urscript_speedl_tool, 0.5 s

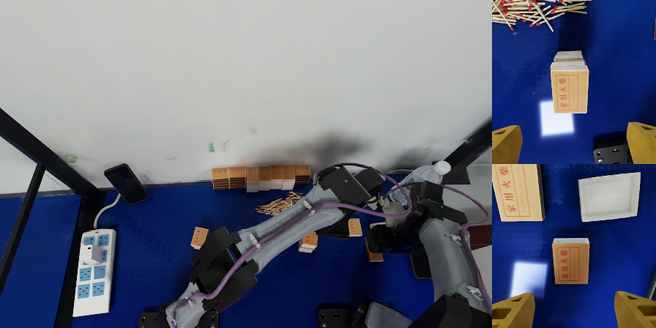R 365 769 168, 0 100 2, 100 0 2, 52. L 172 697 191, 2 100 1, 99 -2 -15, 68. Camera 846, 0 88 47, 100 1 0

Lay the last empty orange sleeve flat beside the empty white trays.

speedl(in_tool([0.001, 0.000, 0.000, 0.00, 0.00, 0.00]), a=5) # right
rq_move(111) # right
speedl(in_tool([-0.002, -0.001, 0.005, 0.01, 0.00, 0.00]), a=5) # left
rq_move(68) # left
